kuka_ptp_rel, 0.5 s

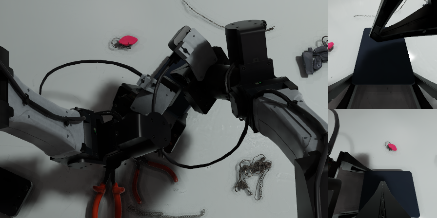R joints 36 108 61 -4 -34 -30, 306 40 72, 10 76 -64, 98 -18 -6, 0. L joints -60 101 30 23 -38 -33, 263 50 17, 79 -16 -59, -21 -98 -2, 91. Camera -40 -82 882, 32 14 -94, 40 -92 0

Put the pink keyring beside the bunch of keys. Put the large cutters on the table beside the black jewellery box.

R: PTP_REL {A1 0.00, A2 -0.04, A3 -0.11, A4 0.04, A5 0.05, A6 -0.25}
L: PTP_REL {A1 -0.08, A2 0.08, A3 0.12, A4 -0.19, A5 -0.03, A6 -0.08}
L: GRIP(90.5)
